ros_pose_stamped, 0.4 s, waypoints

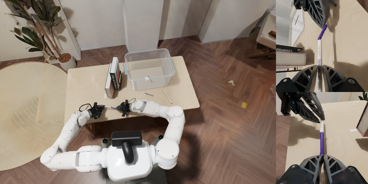R 441 113 43, 20 83 -52, 97 -23 1, 6. L 455 224 65, 57 -58 -58, -62 15 -77, 8. Camera -114 -45 1360, 47 -2 -88, -6 -100 0
right_pose: {position: {x: 0.4411, y: 0.1131, z: 0.0434}, orientation: {x: -0.683, y: -0.543, z: -0.385, w: 0.302}}
right_gripper: {position: 0.0063}
left_pose: {position: {x: 0.4555, y: 0.2243, z: 0.0645}, orientation: {x: -0.474, y: 0.752, z: -0.447, w: 0.100}}
left_gripper: {position: 0.0079}

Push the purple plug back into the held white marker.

right_pose: {position: {x: 0.4411, y: 0.1156, z: 0.0432}, orientation: {x: -0.691, y: -0.548, z: -0.371, w: 0.291}}
right_gripper: {position: 0.0000}
left_pose: {position: {x: 0.4552, y: 0.2236, z: 0.0647}, orientation: {x: -0.474, y: 0.752, z: -0.447, w: 0.100}}
left_gripper: {position: 0.0000}
